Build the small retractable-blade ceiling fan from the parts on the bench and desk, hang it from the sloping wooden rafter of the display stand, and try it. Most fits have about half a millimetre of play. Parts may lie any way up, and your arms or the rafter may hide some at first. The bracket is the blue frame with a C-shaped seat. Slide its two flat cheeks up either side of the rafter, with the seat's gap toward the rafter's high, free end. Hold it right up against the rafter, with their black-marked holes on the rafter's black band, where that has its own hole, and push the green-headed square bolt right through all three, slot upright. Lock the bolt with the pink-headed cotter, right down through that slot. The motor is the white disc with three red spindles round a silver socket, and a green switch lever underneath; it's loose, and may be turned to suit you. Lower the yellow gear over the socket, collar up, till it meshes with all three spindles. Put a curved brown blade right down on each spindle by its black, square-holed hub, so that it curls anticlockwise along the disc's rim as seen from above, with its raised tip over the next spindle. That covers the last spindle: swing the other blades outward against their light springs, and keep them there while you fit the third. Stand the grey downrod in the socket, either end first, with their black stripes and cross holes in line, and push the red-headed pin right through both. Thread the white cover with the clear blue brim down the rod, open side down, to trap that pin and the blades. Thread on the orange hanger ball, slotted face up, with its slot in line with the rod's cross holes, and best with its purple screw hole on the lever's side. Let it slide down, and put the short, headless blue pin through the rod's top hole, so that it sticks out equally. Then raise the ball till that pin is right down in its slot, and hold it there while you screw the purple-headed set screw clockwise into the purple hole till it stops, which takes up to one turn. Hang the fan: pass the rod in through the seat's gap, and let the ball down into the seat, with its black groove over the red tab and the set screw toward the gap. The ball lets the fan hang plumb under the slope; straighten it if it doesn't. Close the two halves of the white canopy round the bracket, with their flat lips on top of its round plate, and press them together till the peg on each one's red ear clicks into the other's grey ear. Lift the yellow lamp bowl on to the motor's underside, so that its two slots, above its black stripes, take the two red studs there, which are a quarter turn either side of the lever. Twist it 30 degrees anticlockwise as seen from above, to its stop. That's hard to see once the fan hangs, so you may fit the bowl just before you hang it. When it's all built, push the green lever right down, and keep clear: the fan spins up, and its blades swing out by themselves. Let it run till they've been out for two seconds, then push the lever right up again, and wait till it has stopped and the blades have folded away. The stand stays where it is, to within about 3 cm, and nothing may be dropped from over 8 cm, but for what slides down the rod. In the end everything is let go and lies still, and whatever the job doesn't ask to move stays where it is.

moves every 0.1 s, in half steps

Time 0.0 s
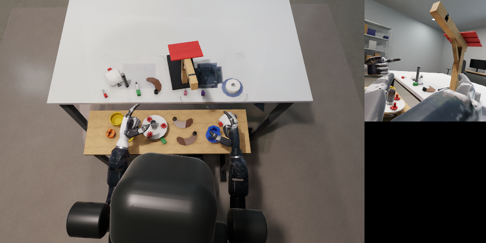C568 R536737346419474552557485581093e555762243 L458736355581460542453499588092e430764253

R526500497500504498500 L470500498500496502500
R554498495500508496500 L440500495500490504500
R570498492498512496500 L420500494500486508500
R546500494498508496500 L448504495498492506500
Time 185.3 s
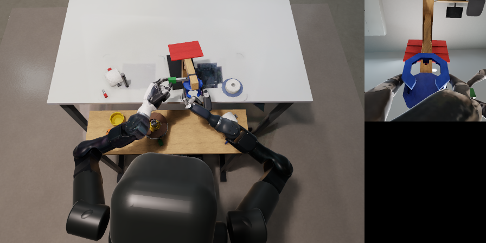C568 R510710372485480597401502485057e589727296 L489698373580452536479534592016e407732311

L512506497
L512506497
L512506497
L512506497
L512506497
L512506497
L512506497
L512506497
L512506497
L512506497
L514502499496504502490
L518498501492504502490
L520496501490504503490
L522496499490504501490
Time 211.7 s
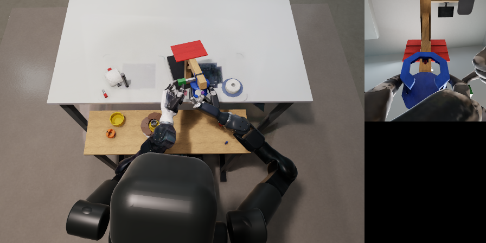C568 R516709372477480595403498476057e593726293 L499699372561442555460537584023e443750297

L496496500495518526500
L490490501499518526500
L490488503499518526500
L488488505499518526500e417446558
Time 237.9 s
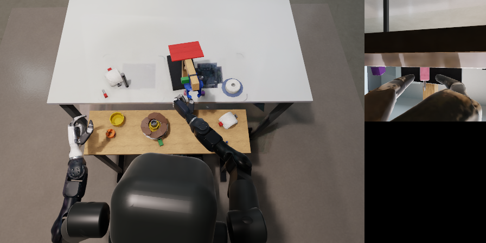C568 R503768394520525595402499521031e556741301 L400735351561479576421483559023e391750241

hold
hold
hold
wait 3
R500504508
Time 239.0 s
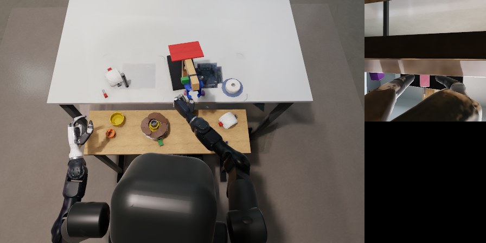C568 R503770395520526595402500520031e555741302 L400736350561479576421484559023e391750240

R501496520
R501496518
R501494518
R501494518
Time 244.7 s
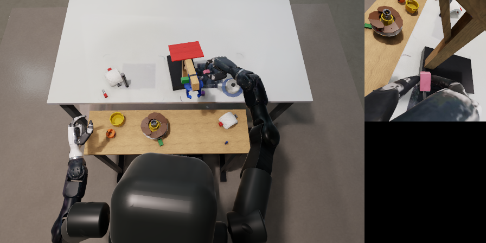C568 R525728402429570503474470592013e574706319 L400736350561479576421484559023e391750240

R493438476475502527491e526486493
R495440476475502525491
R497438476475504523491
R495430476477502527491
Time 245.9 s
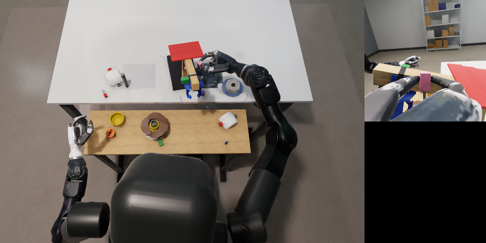C568 R516692387402511483485512598013e585698315 L400736350561479576421484559023e391750240

R520480503502506496491
R510488503
R504496500
hold
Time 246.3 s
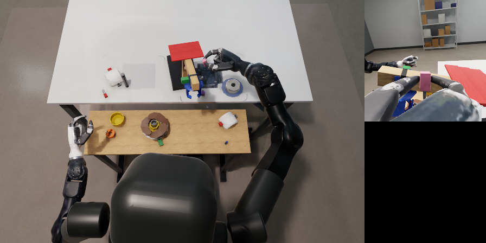C568 R519690388402513486487511599013e588695314 L400736350561479576421484559023e391750240

hold
R493482488491500513491
R487462479479502525491
R487462475477504527491
R495466476479506525491
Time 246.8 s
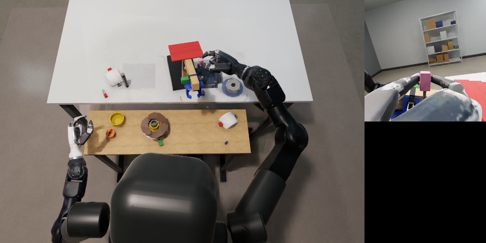C568 R515683384401492486485522596013e590693313 L400736350561479576421484559023e391750240

R495484474479506525491
R493502474481504523491
R495514480485502517491e517506485
R499522488490502507491e515492489
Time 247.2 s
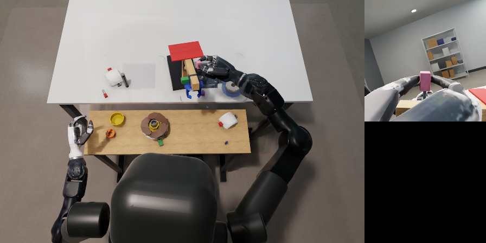C568 R513683380403477490483532593013e593694311 L400736350561479576421484559023e391750240

R506518496
R508506498
R504510496500500502491
R504516496e510482493
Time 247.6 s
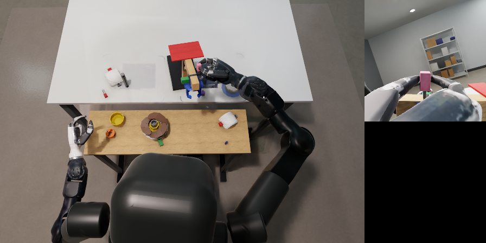C568 R513685379403476491483532593013e595693310 L400736350561479576421484559023e391750240

R504518496e512474495
R506504498
R504488498
R502492498
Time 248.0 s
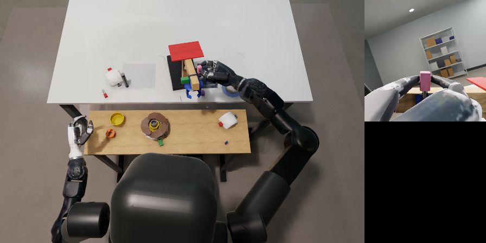C568 R514687379403477491484532593013e596690309 L400736350561479576421484559023e391750240

hold
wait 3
R502500500
R504500500504498502491
R504500500
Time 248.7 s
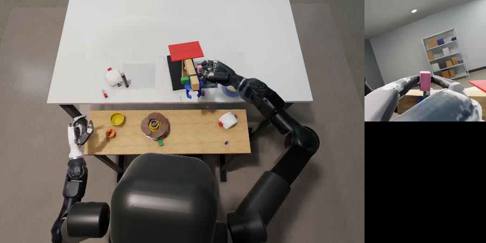C568 R514686378403476490482531594013e596690309 L400736350561479576421484559023e391750240

R502504502e502490500
R502504502e502490500
hold
R502494502
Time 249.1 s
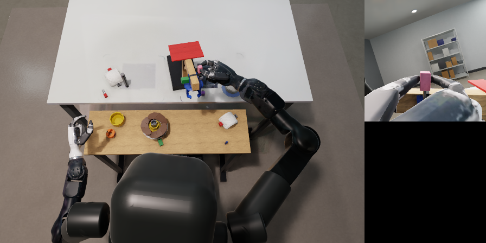C568 R514686378404476490482530594013e596689309 L400736350561479576421484559023e391750240

hold
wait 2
R498506498
R496508496502500496491
R498510496
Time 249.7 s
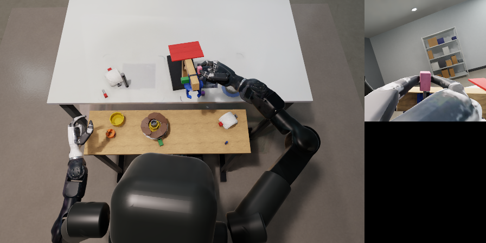C568 R514687378403477489482530594013e596689309 L400736350561479576421484559023e391750240

R500508498
R502506500e502484500
R502508500e502482500
R500506498
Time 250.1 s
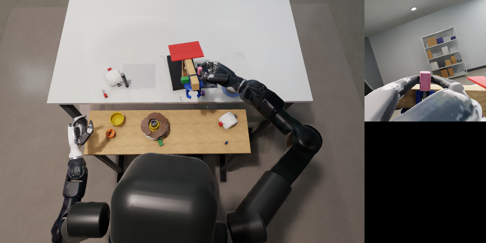C568 R514688378403478490483529594013e597687309 L400736350561479576421484559023e391750240

R500508496
R500514496
R502518496
R500516496
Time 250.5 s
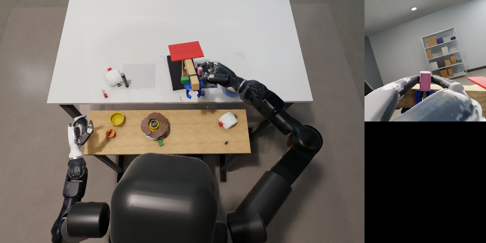C568 R515688378403477490483528594013e597687309 L400736350561479576421484559023e391750240

R500516496e502494500
R498514496e502492500
R498506496
R498504496
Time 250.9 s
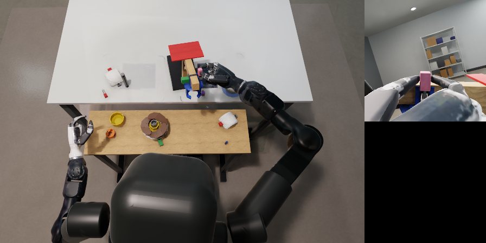C568 R515690378403477490484529594013e597687309 L400736350561479576421484559024e391750240

R498506496
R500504496
R498504496
R498502498
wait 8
R500506496498500500491
R500508496
R500512496
R500516494
R500520494
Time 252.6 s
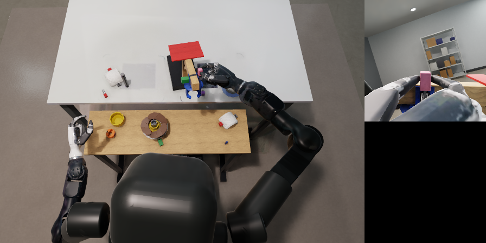C568 R515690378403477491484529594013e597687309 L400736350561479576421484559024e391750240

R500524492
R500524494
R500522494
R500522494
R500522494
R500522494
R500522494
R500520494
R500520494
R500520494
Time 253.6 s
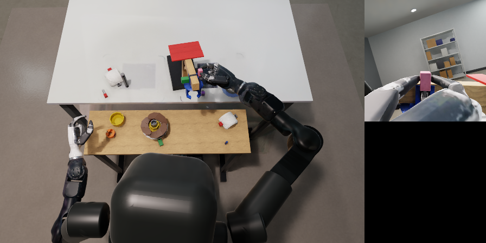C568 R515690377403476491484528595013e597687308 L400736350561479576421484559024e391750240

R500520494
R500520494
R500518494
R500518494
R500518496
R500518496
R500518494
R500516494
R500516496
R500516496
R500516496
R498516496
R498516496
R500516496
R500516496
R500514496
R500514496
R500512496
R500512496
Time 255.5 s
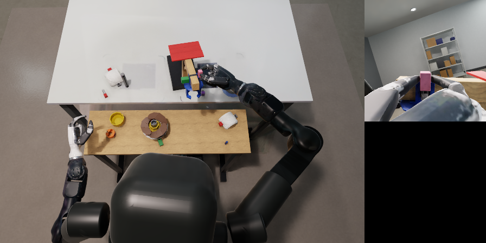C568 R515692377403477491484529594013e597688308 L400736350561479576421484559024e391750240

R500510498
R500508498
R498506498
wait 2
R500504500500500498518
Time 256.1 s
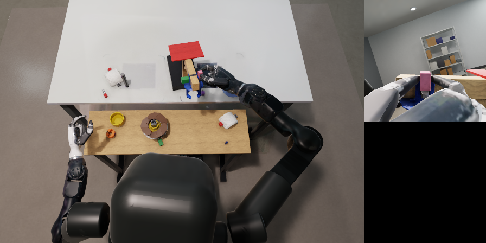C568 R515692377403477490484529594014e597688308 L400736350561479576421484559024e391750240

R500504500500500498518
R500504500500500500508
R507488510502506504500
R507484512502504502500
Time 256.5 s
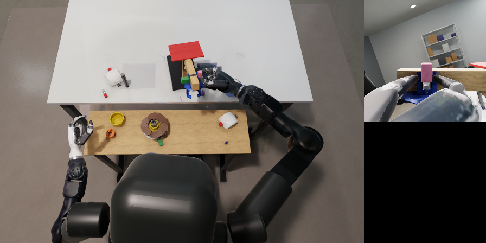C568 R515695375403479489483532593020e598688308 L400736350561479576421484559024e391750240

R505486510
R502492506
R500492502
R500496500
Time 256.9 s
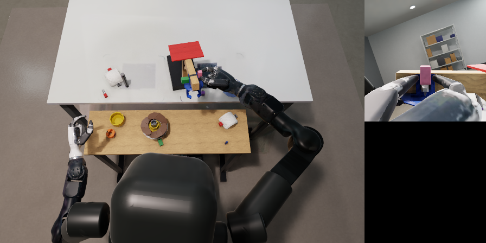C568 R515694376403478490484531594020e598688308 L400736350561479576421484559024e391750240

hold
hold
hold
R514502501 L505508528500492500500
R528506505 L513518555500482500500
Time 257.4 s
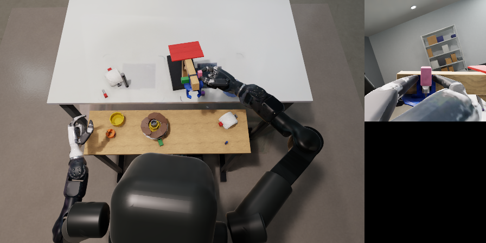C568 R516694376403478489483531594020e598688307 L399737353558480579418483555024e393751242

R534510504 L522518569502480498500
R552510503502510498500 L510518572502480496500
R566512498504514496500 L492520573500478494500
R574510498506516496500 L482520571500476494500
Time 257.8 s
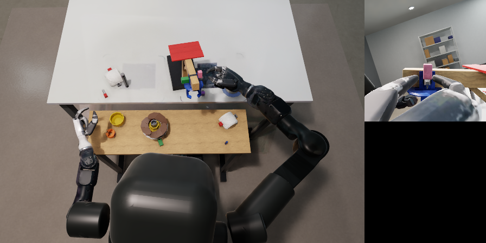C568 R524694376403479493487529595020e602687303 L398743365544481587411485542024e401756254

R580508494508520494500 L492520571498478494500
R583508488508524492500 L500522574494478492500
R585508483508526492500 L504522574494480492500
R583512482508526494500 L532512566494484492500
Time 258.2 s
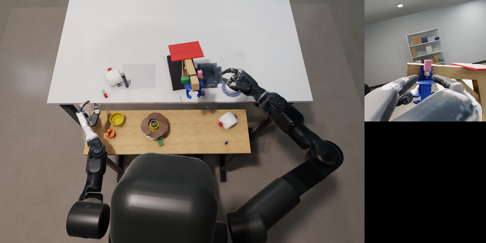C568 R538694375402482507502523597020e609686294 L396749377529484594405490528024e409758266

R577516478508526494500e539506438 L555506561492488494500
R573518478508526492500 L571502556492492492500
R569524474506524494500 L577496550492494492505
R565528473506524492500 L580490544494496494505
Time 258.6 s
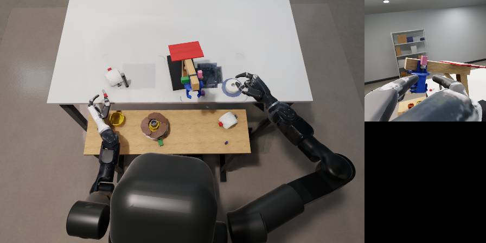C568 R550695371403485521519515597020e615687284 L406751385522491597402495521025e419758276

R563528473506526492500 L582488542494498496500
R559530471508526494500e521522443 L580488544492500496500
R554534469508524494500e519530443 L577486548492502498500
R550546467504524494500 L571482548494502498500
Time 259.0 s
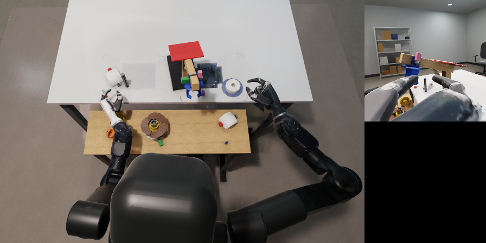C568 R560697367408487536536506593020e619689275 L420751393520497598402497520025e428757284

R552560463502528494500 L555484561496502498500
R552556459506530494500 L542486574498504498500
R536546468502520494500e508538454 L527484559
R532554466502520494500e503552452 L514478531
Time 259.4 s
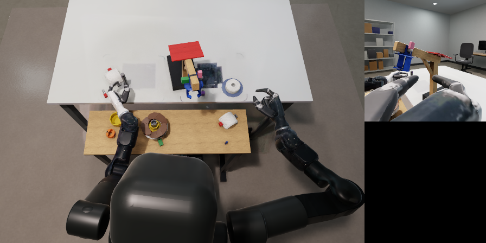C568 R569703362415489551551497586020e621693267 L426750403522500598402498522025e433752294

R540568460506528496500 L507484512
R528578462498522498500 L504494506
R522572461498520498500 L502498502
R526564459506524496500e489570450
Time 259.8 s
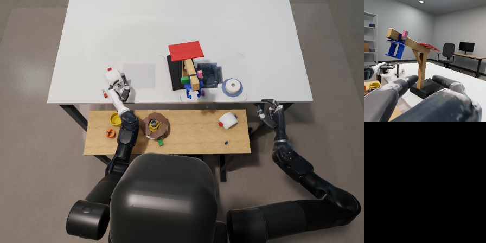C568 R575712355423489563564489576020e620701260 L426749404522499598402498522025e433752295

R524564463504522498500e483578447 L502496502
R524584459498522500500
R524590455500522498500
R528576458502522500500e469578444
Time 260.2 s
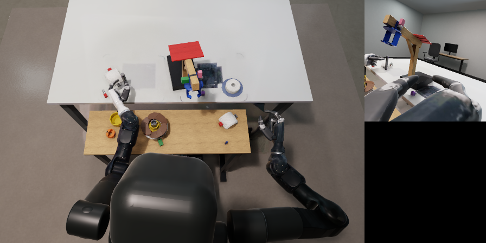C568 R580722349433487573574482565020e617713252 L427749404522499598402498522025e433752295

R519556473500514502500e469568450
R515556473496510502500
R513552473498508500500
R517538477500508500500e474544461
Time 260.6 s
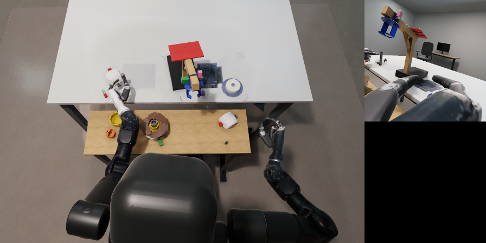C568 R583729345438487577578480560020e613722245 L427749404522499598402498522025e433752295

R515530481500508500500e470544460
R509534481498506500500
R505536484496504500500
R505524488498504500500e475532473
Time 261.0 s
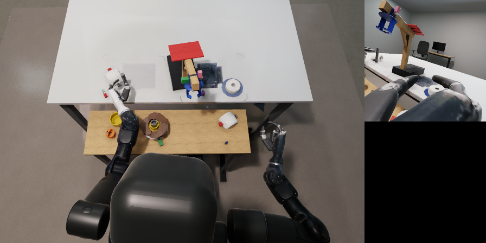C568 R586733343441486579580479556020e609727240 L427749404522499598402498522025e433752295

R505516488e468538470
R505524486498504502500
R503530486498506500500
R502518492
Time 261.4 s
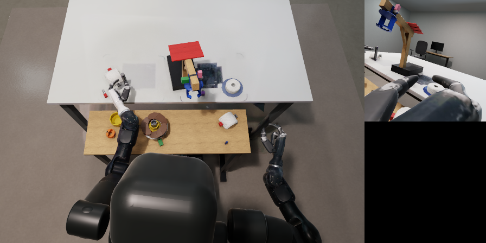C568 R586735341442486580581479555020e605732237 L427749404522499598402498522025e433752295

R502508496e485514489
R502504496e489512491
R498508496
R498510496
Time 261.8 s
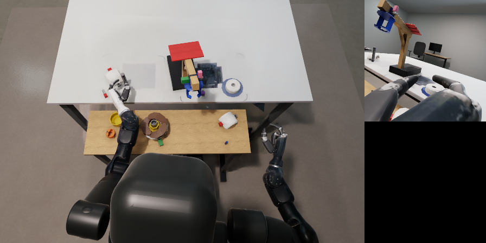C568 R587735341443485581582479553020e604734236 L427749404522499598402498522025e433752295

R498508496
R498506498
hold
hold
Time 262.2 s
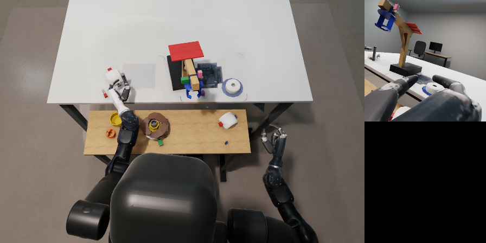C568 R587735341443486581582479554020e604734235 L427749404522499598402498522025e433751295

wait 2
L498500508498500502500
L499500516
L499500520
L501498518
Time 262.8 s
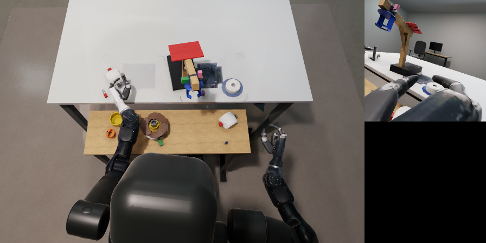C568 R587736341443486581582479554020e604734235 L427749406522500597403498522025e434750297

L501496516
L501498516
L501498516
L501498516
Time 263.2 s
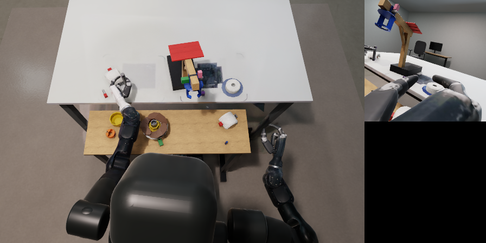C568 R587736341443486581582479554020e604734235 L428749409522500597403498522025e434748300

L499498510
L498498504
hold
hold
L496502500
L496502500
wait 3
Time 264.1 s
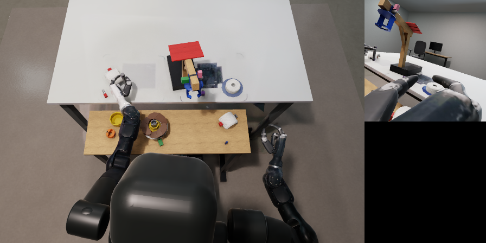C568 R587736341443486581582479554020e604734235 L428749410522500598403498522026e435748301

L498500500500498500471
L500500500500498500471
L500500500500500500489
L500498500502500500489
